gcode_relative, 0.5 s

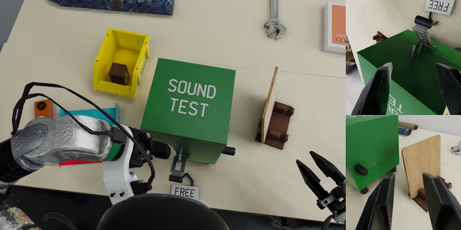R 232 -247 174, 81 56 -16, 57 -82 -1, 26. L 206 38 197, 12 -59 -80, -7 79 -60, 45. Camera 81 -3 683, 40 4 -92, 11 -99 0

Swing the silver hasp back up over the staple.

T1 G91 G1 X0.0 Y0.0 Z0.0 A0.0 B0.0 C0.0 S26.7
T2 G91 G1 X-22.5 Y-27.4 Z-17.5 A26.0 B0.9 C-7.9 S46.0
